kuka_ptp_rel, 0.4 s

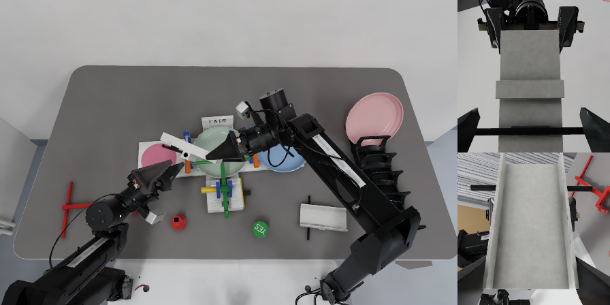R joints 27 102 95 -45 -75 22, 278 35 308, -32 92 -23, 32 -13 -94, 68. L joints -11 68 13 82 43 85, 269 131 290, 55 -78 31, 34 -13 -93, 85. Camera 16 7 896, 43 -1 -90, 1 -100 1

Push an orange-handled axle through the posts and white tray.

R: PTP_REL {A1 -8.17, A2 3.83, A3 1.53, A4 -11.67, A5 5.03, A6 -35.12}
R: GRIP(26.8)
L: PTP_REL {A1 -4.53, A2 -3.87, A3 -0.05, A4 -8.81, A5 -6.13, A6 -5.39}
L: GRIP(85.5)
